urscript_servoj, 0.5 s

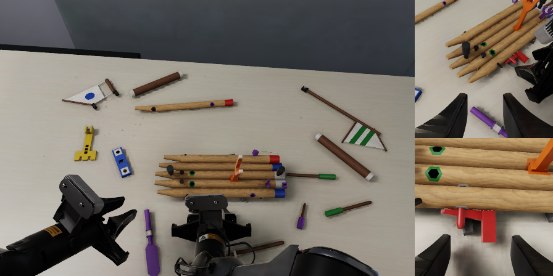R joints 77 117 -47 91 -41 -35, 254 -13 24, 75 5 -66, 8 -100 2, 52. L joints -36 43 -16 -41 12 42, 197 149 153, 66 -50 -56, -61 -80 0, 30. Camera -8 -31 734, 55 6 -83, 10 -99 0
servoj([1.3490, 2.0441, -0.8177, 1.5966, -0.7156, -0.6168]) # right
rq_move(118) # right
servoj([-0.6212, 0.7451, -0.2717, -0.7111, 0.2056, 0.7282]) # left
rq_move(176) # left

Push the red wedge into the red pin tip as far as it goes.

servoj([1.3581, 2.0243, -0.8215, 1.5845, -0.7125, -0.6090]) # right
rq_move(116) # right
